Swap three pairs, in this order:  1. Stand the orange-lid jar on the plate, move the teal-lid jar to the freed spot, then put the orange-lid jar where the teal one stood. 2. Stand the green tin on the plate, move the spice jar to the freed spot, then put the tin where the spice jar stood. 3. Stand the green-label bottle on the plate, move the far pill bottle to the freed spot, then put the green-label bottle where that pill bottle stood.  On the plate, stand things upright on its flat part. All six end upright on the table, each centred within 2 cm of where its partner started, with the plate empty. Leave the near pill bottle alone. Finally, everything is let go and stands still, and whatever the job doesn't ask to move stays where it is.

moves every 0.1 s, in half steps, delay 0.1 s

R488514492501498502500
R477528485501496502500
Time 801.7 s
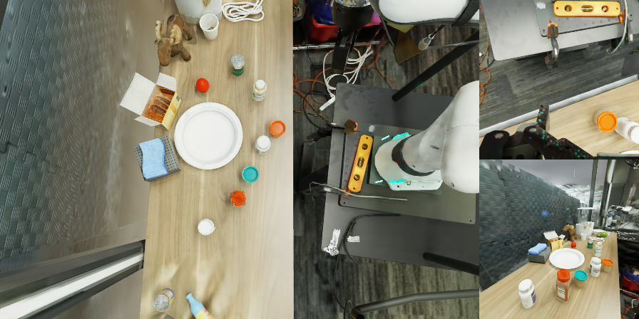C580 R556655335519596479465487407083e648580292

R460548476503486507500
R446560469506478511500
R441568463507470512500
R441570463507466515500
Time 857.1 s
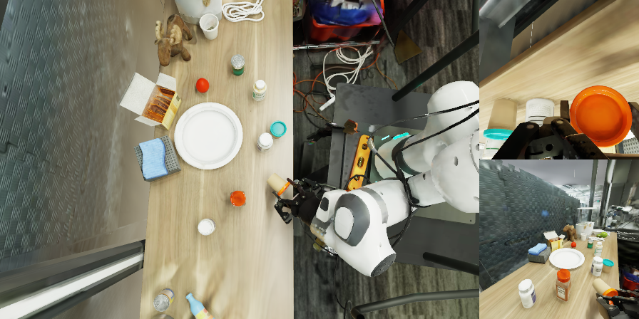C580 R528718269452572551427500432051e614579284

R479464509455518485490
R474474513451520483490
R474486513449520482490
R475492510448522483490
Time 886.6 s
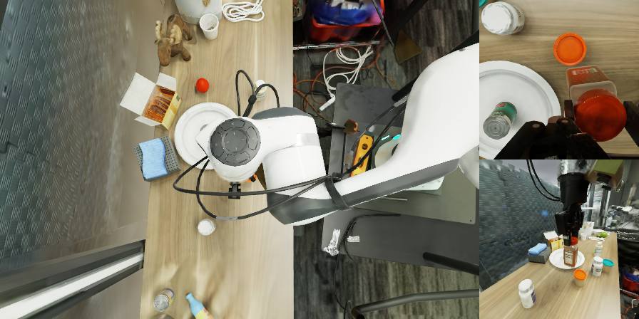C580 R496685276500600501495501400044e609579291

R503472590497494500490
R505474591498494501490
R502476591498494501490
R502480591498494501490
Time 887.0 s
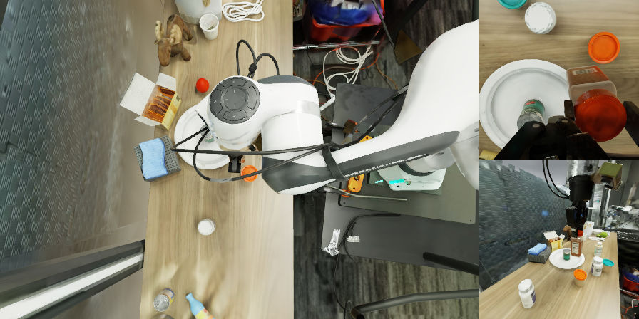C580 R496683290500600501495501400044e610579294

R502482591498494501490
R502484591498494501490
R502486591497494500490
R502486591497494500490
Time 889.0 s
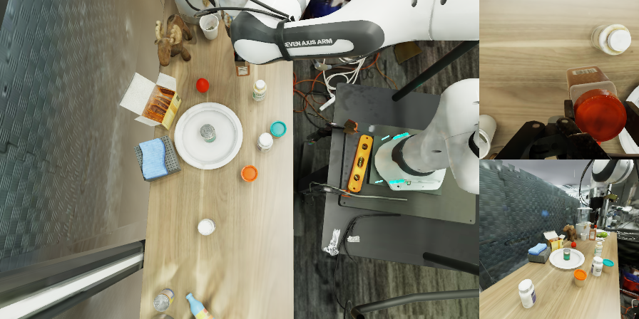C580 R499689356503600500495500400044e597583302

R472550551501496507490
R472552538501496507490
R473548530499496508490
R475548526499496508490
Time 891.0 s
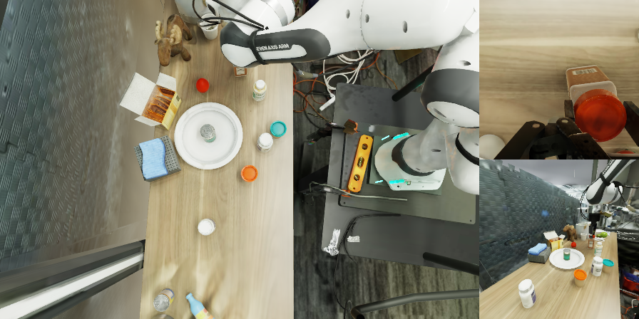C580 R497710367502600500496500400044e583592305

R491504505501498504532
R494502502500498503532
R498502501500498500525
R500502500500500500517
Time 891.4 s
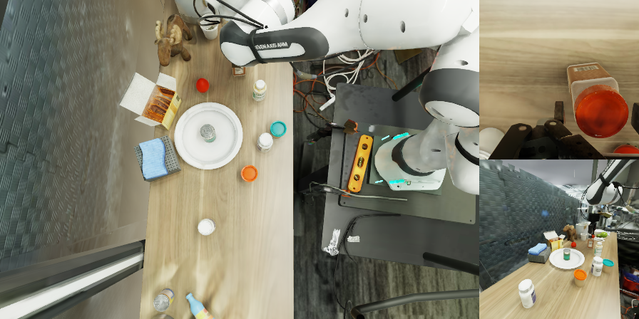C580 R496711368500600500497500400063e582592305

R502500499500500500509
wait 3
R499474496
R499448493
R490432469
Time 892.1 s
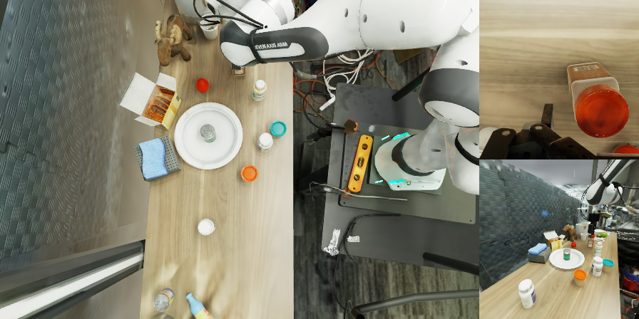C580 R495710368499600500498500400077e583592305

R489424445
R486438419
R486456406501502494500
R486476400499502493500
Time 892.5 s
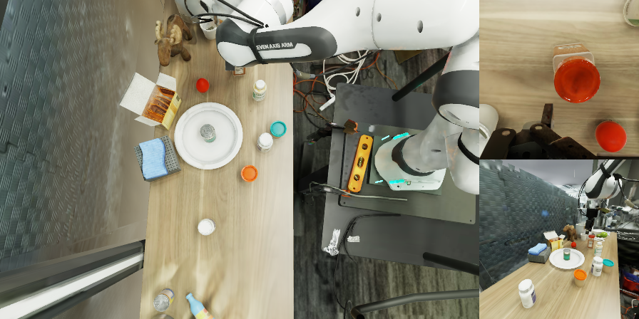C580 R490703362496600500498500400077e585590303

R489490404501502492500
R493498405501504492500
R494500410502504493500
R494502410502504493500
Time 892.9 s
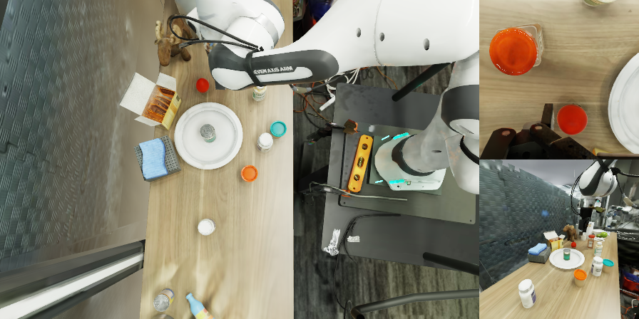C580 R484702347497600499499499400077e585589300

R492502411502504493500
R491506412505502493500
R490508415505502493500
R487514418505502493500
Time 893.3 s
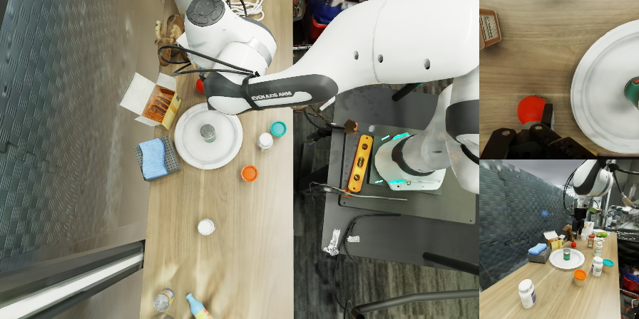C580 R480703333497600498499497400077e585589296

R484518420506504495500
R490516449506504495500
R488518456507504497500
R487520464507504497500
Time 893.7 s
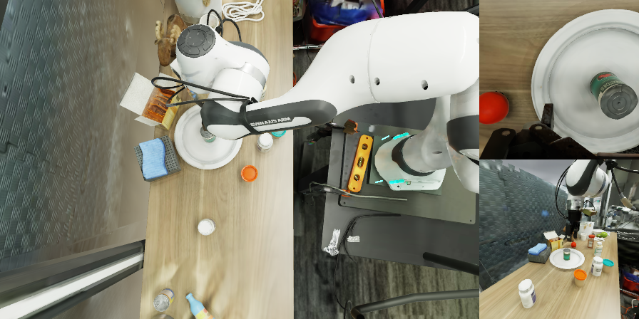C580 R477705320498600497499497400077e584590293

R482520465507504497500
R485514476507504497500
R486518483507502499500
R488520489507502499500
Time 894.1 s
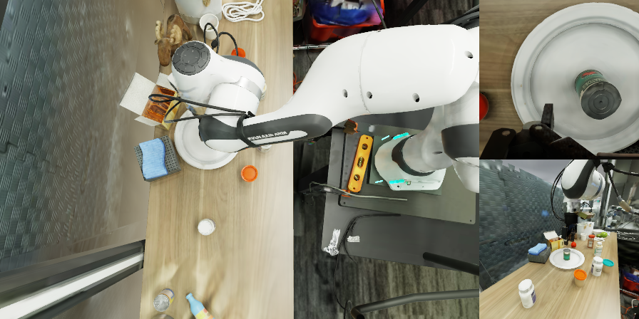C580 R476707314499600497498497400077e582591292

R492520491506504498500
R494520492506504498500
R494518492506504498500
R492516491504504499500
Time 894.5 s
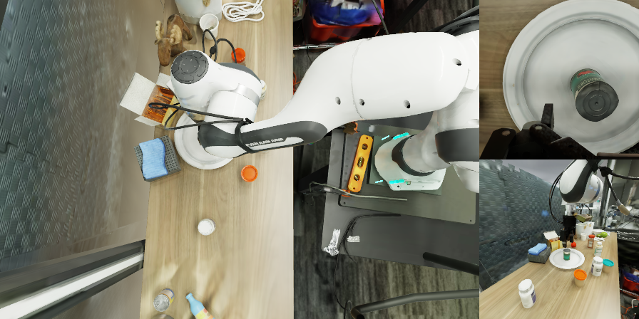C580 R475711312499600498499498400077e580592291

R492516491
R492514491
R494510492
R493506495
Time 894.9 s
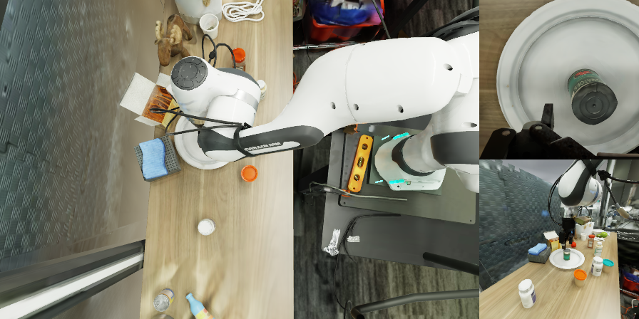C580 R474713311499600498499498400077e579593290

R495502497
R496500498
hold
hold
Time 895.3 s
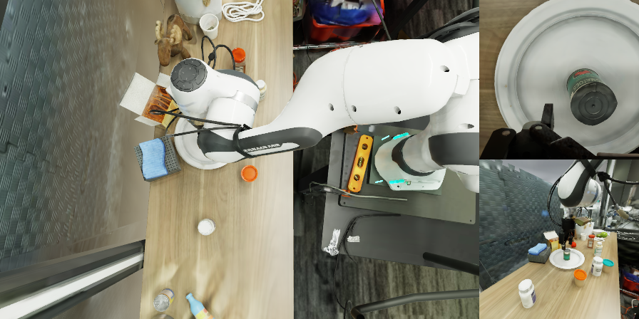C580 R474714311499600498499498400077e578594290

hold
hold
hold
R502500506
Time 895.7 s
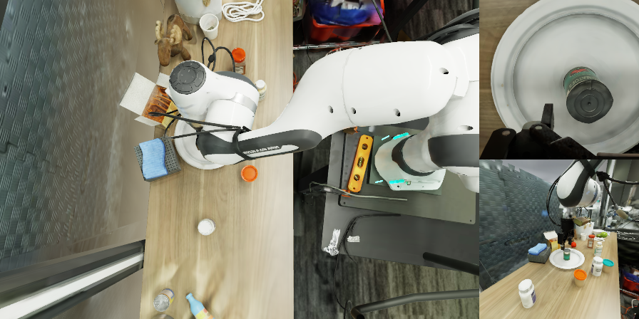C580 R473714309499600499497499400077e578594290

R502498506
R502498506
R503498503
hold
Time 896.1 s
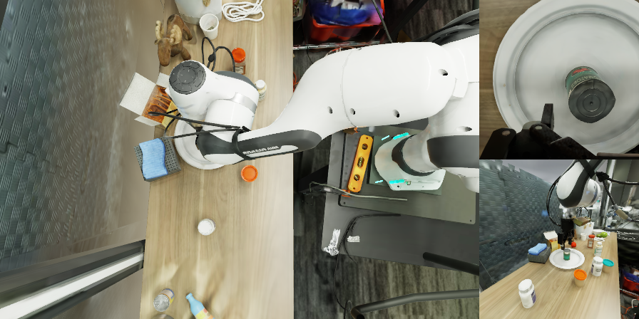C580 R473714310499600499497499400077e578594289

hold
hold
hold
hold
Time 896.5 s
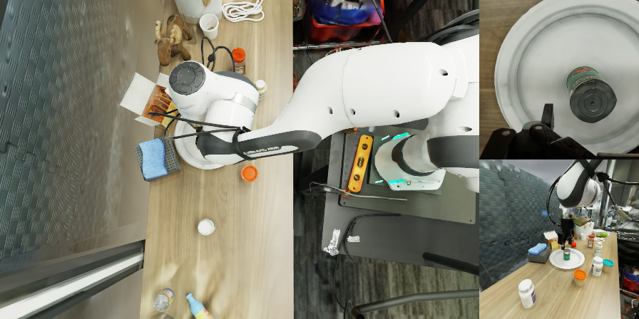C580 R473714310499600500497500400077e578594289

R503520500
R503540500
R503558500
R500568500
R497554497
R495534494
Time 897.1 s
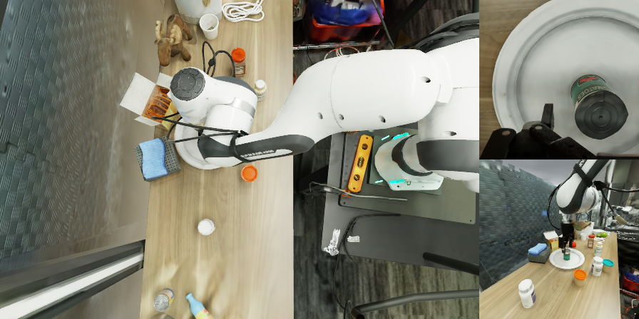C580 R474720311501600502497502400077e575596289

R495516491495500504500
R495504491494500505500
R494500492494500505500
R495500491494500505500
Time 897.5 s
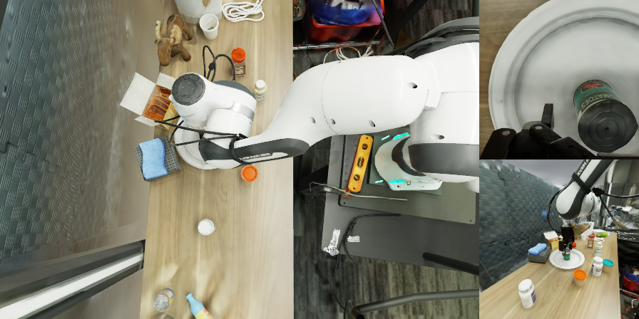C580 R474724311502600502497502400077e573598288

R497500493495500504500
R501500494497500503460
R502500496497498503460
R503500497498498501460
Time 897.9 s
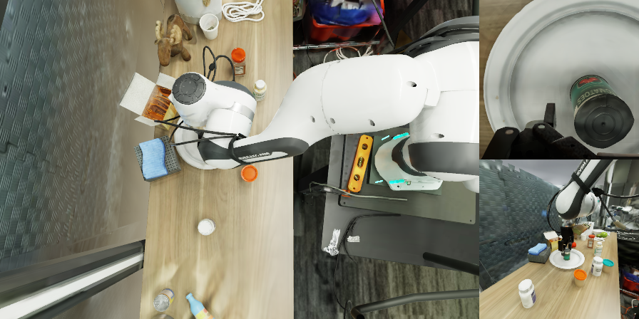C580 R473724311500600501497501400069e573598289

R504500499498498501460
R507500499500500500460
R506498498500500500460
R506488498500500500460
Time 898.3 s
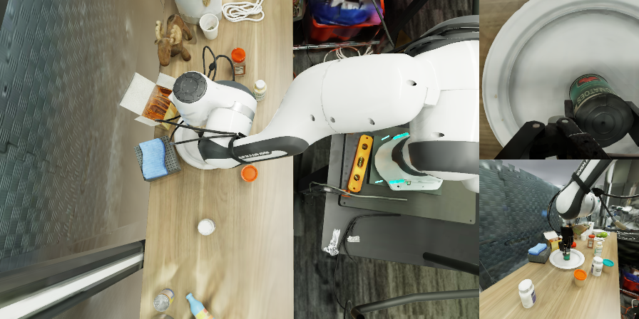C580 R473724310499600500497500400044e573598289

R506476498499500498460
R504454499499500498460
R504434499
R508442501
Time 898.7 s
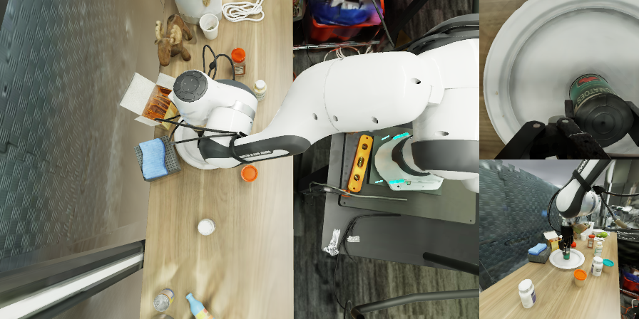C580 R472722310498600500497500400043e574597289

R511458501
R512476506503500495490
R513490507505500493490
R515496509505500493490
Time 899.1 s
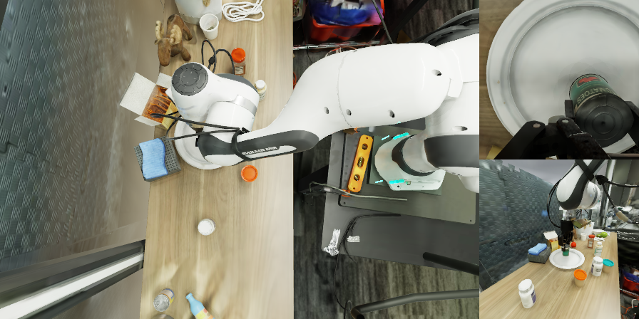C580 R472716309497600498497498400043e577595290

R512496508505500493490
R509494508503500495490
R505492506
R500492503
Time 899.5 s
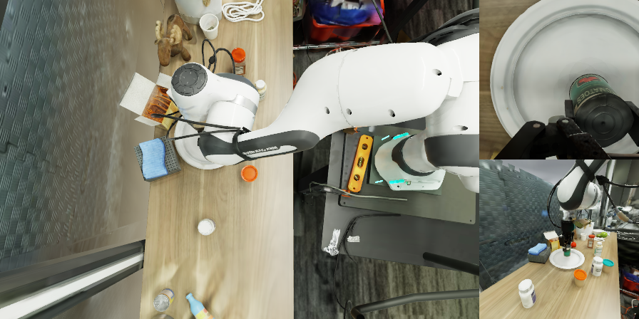C580 R474716310499600499498499400043e577594290

R497494500
R496496498
R496500498
R496502501
